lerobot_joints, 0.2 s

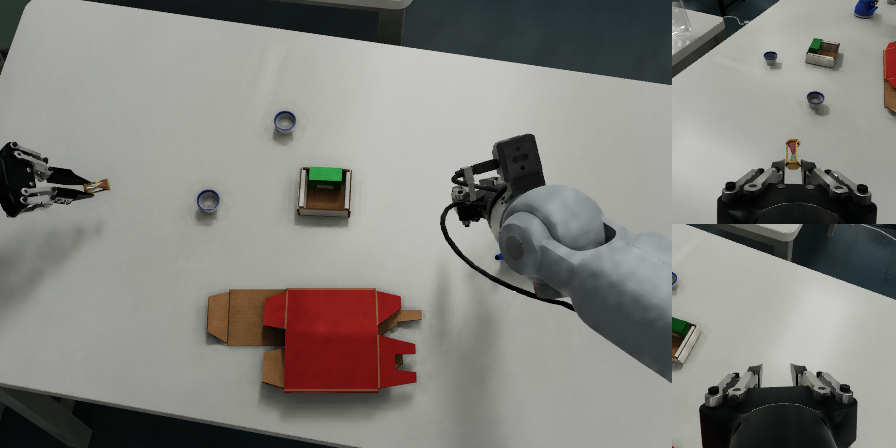R joints 44 45 -97 95 121 -26 24, 624 -183 99, 54 19 -82, 34 -94 0, 31. L joints -28 -35 90 -57 -63 -7 58, 602 312 63, 24 -67 -70, -94 -35 0, 17. Camera 104 -50 1204, 38 3 -92, 7 -100 0
{"right_j1.pos": 44.2, "right_j2.pos": 44.9, "right_j3.pos": -96.9, "right_j4.pos": 95.2, "right_j5.pos": 120.8, "right_j6.pos": -25.6, "right_j7.pos": 23.9, "right_grip.pos": 35, "left_j1.pos": -27.5, "left_j2.pos": -34.7, "left_j3.pos": 89.7, "left_j4.pos": -56.8, "left_j5.pos": -63.1, "left_j6.pos": -6.7, "left_j7.pos": 58.1, "left_grip.pos": 19}

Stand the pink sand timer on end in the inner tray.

{"right_j1.pos": 44.2, "right_j2.pos": 44.9, "right_j3.pos": -96.9, "right_j4.pos": 95.2, "right_j5.pos": 120.8, "right_j6.pos": -25.6, "right_j7.pos": 23.9, "right_grip.pos": 37, "left_j1.pos": -31.4, "left_j2.pos": -34.9, "left_j3.pos": 90.7, "left_j4.pos": -62.4, "left_j5.pos": -56.0, "left_j6.pos": -6.4, "left_j7.pos": 54.5, "left_grip.pos": 3}
